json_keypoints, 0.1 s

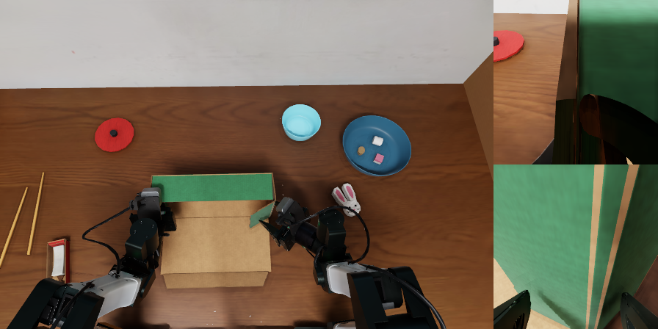R 304 -107 70, 58 73 -36, 78 -63 -2, 59. L 354 185 82, 93 1 -36, 2 -100 1, 9. Camera 78 -32 896, 41 -2 -91, -2 -100 1
{"right": {"points": [233.7, -193.9, 113.3, 273.0, -81.7, 70.3, 334.3, -131.7, 68.8]}, "left": {"points": [241.8, 183.2, 125.7, 353.8, 170.3, 82.2, 353.3, 199.2, 82.0]}}

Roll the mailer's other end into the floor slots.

{"right": {"points": [236.1, -193.5, 120.5, 275.4, -80.5, 79.6, 337.7, -130.3, 79.8]}, "left": {"points": [241.8, 183.2, 125.8, 353.8, 174.6, 82.2, 353.5, 194.6, 82.1]}}
